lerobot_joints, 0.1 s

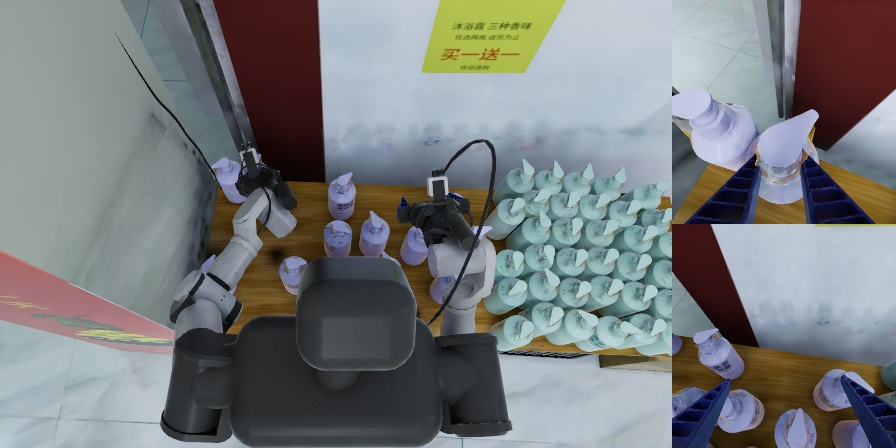R joints -11 -8 -7 -137 -15 88 -92, 438 -224 354, 79 12 -60, 15 -99 -1, 103. L joints -41 20 -31 -67 -13 58 22, 590 226 192, 74 27 -61, 34 -94 0, 34. Camera -40 3 1474, 34 -1 -94, -1 -100 0
{"right_j1.pos": -10.8, "right_j2.pos": -8.1, "right_j3.pos": -6.9, "right_j4.pos": -137.5, "right_j5.pos": -15.0, "right_j6.pos": 87.7, "right_j7.pos": -92.0, "right_grip.pos": 100, "left_j1.pos": -40.9, "left_j2.pos": 20.1, "left_j3.pos": -30.7, "left_j4.pos": -67.1, "left_j5.pos": -12.9, "left_j6.pos": 58.2, "left_j7.pos": 22.2, "left_grip.pos": 33}

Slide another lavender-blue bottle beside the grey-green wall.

{"right_j1.pos": -10.8, "right_j2.pos": -8.1, "right_j3.pos": -6.9, "right_j4.pos": -137.5, "right_j5.pos": -15.0, "right_j6.pos": 87.7, "right_j7.pos": -92.0, "right_grip.pos": 100, "left_j1.pos": -41.8, "left_j2.pos": 20.1, "left_j3.pos": -30.6, "left_j4.pos": -64.7, "left_j5.pos": -12.4, "left_j6.pos": 56.7, "left_j7.pos": 22.3, "left_grip.pos": 0}
